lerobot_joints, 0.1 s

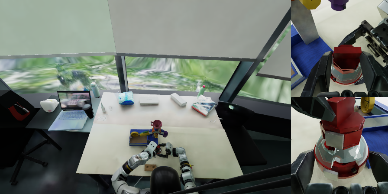R joints -46 -18 12 57 11 -19 74, 332 -12 36, 15 95 -26, 99 -16 -1, 67. L joints -38 35 -27 -23 -61 55 21, 329 3 97, 68 -55 -49, -63 -78 0, 33. Camera -73 66 1016, 70 4 -71, 6 -100 0
{"right_j1.pos": -46.4, "right_j2.pos": -17.7, "right_j3.pos": 12.2, "right_j4.pos": 57.3, "right_j5.pos": 11.2, "right_j6.pos": -19.0, "right_j7.pos": 74.5, "right_grip.pos": 81, "left_j1.pos": -38.3, "left_j2.pos": 35.0, "left_j3.pos": -26.7, "left_j4.pos": -23.2, "left_j5.pos": -61.3, "left_j6.pos": 54.9, "left_j7.pos": 20.7, "left_grip.pos": 41}

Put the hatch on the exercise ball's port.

{"right_j1.pos": -46.4, "right_j2.pos": -17.7, "right_j3.pos": 12.2, "right_j4.pos": 57.3, "right_j5.pos": 11.2, "right_j6.pos": -19.0, "right_j7.pos": 74.5, "right_grip.pos": 32, "left_j1.pos": -41.8, "left_j2.pos": 41.7, "left_j3.pos": -30.6, "left_j4.pos": -17.2, "left_j5.pos": -55.4, "left_j6.pos": 49.2, "left_j7.pos": 0.4, "left_grip.pos": 0}
